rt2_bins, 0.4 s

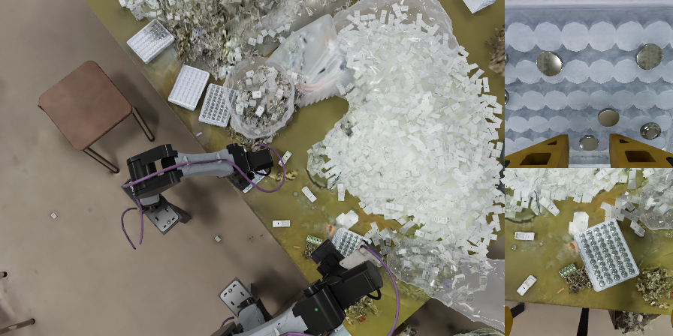R 276 -272 321, 51 1 -86, 1 -100 -1, 93. L 259 98 16, 0 0 -100, -3 -100 0, 20. Camera 136 -95 1357, 13 14 -98, 73 -69 0

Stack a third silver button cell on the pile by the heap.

0 128 128 128 128 128 128 0 128 128 128 129 128 128 233
